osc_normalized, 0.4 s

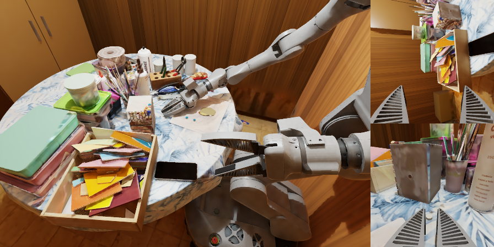R 628 -164 18, 73 59 -34, 63 -78 0, 25. L 367 255 289, 94 0 -33, -33 2 -94, 119. Camera 373 533 668, 15 -69 -70, -98 -21 0

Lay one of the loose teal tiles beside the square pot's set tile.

[0.003, 0.006, -0.005, 0.000, 0.000, 0.000, 0.57, 0.000, 0.000, 0.000, 0.000, 0.000, 0.000, -0.97]
